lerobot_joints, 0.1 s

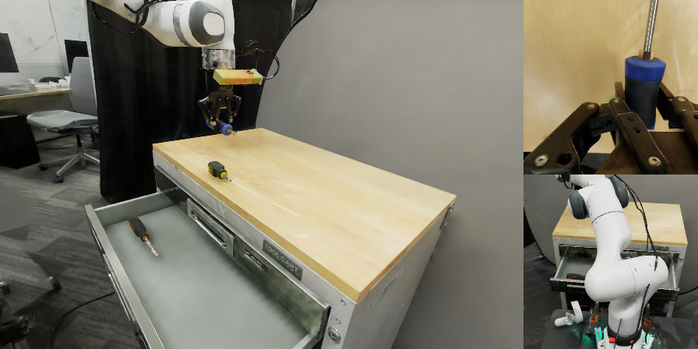R joints 28 55 -12 -50 9 108 -73, 745 290 64, 6 0 -100, -100 -2 -6, 35. Camera 320 -367 265, 62 67 -41, 75 -65 7
{"j1.pos": 27.8, "j2.pos": 54.7, "j3.pos": -12.3, "j4.pos": -50.5, "j5.pos": 9.0, "j6.pos": 108.3, "j7.pos": -72.8, "grip.pos": 40}

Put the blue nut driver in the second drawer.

{"j1.pos": 28.0, "j2.pos": 54.7, "j3.pos": -12.4, "j4.pos": -50.6, "j5.pos": 8.8, "j6.pos": 108.9, "j7.pos": -72.4, "grip.pos": 0}
